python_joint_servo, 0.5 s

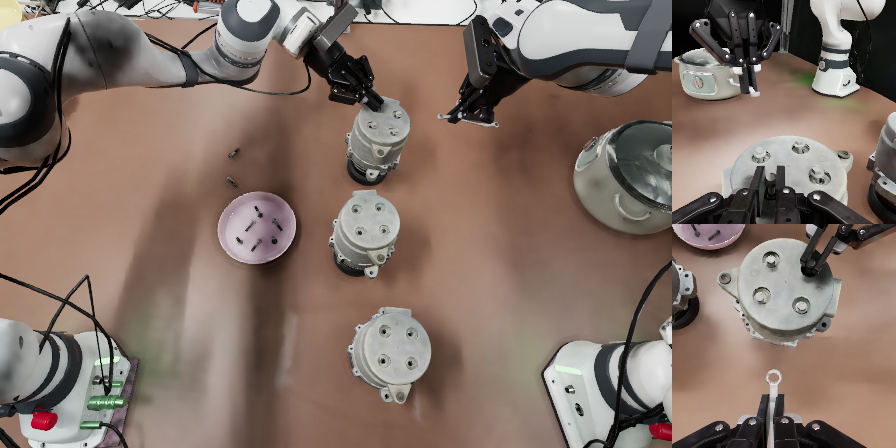R joints 31 1 -6 -129 29 138 -87, 486 -225 225, 3 37 -93, 100 1 3, 7. L joints 1 73 -64 -67 -8 118 91, 529 -65 207, -50 -77 -39, -86 51 8, 13. Camera -2 20 838, 37 -1 -93, 2 -100 2
right.servo_j([0.544, 0.014, -0.099, -2.256, 0.507, 2.408, -1.522])
right.gripper.move(0.007)
left.servo_j([0.026, 1.276, -1.110, -1.166, -0.148, 2.055, 1.589])
left.gripper.move(0.013)

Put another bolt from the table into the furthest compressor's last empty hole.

right.gripper.move(0.000)
left.servo_j([0.028, 1.266, -1.109, -1.173, -0.149, 2.057, 1.586])
left.gripper.move(0.000)
